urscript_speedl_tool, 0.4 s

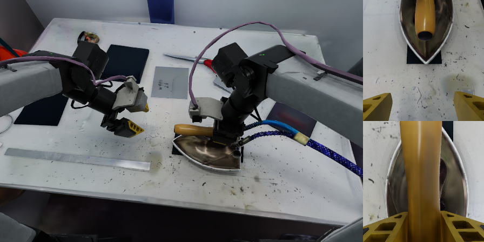R 96 488 233, -24 97 -5, 15 9 99, 28. L -107 475 265, 73 67 -10, -12 -1 -99, 60. Camera 600, 0 88 48, 100 0 0

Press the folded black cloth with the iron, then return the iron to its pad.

speedl(in_tool([-0.064, 0.049, -0.093, -0.14, 0.08, 0.16]), a=5) # right
rq_move(255) # right
speedl(in_tool([0.000, 0.000, 0.000, 0.00, 0.00, 0.00]), a=5) # left
rq_move(92) # left
